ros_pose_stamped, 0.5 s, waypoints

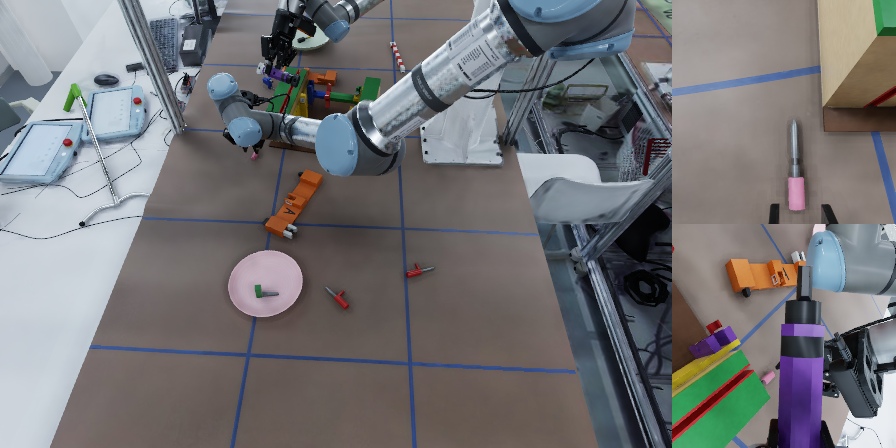R 625 -17 244, 29 63 -72, 58 48 66, 31. L 700 131 56, -4 -25 -97, -99 16 0, 35. Camera 377 1112 1026, 3 -58 -82, -100 -4 0
right_pose: {position: {x: 0.6247, y: -0.0173, z: 0.2442}, orientation: {x: 0.346, y: 0.859, z: 0.376, w: 0.016}}
right_gripper: {position: 0.0312}
left_pose: {position: {x: 0.7000, y: 0.1310, z: 0.0565}, orientation: {x: 0.644, y: -0.754, z: 0.083, w: 0.097}}
left_gripper: {position: 0.0348}

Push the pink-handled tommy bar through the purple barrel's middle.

right_gripper: {position: 0.0000}
left_pose: {position: {x: 0.6982, y: 0.1201, z: 0.0178}, orientation: {x: 0.647, y: -0.752, z: 0.080, w: 0.094}}
left_gripper: {position: 0.0352}
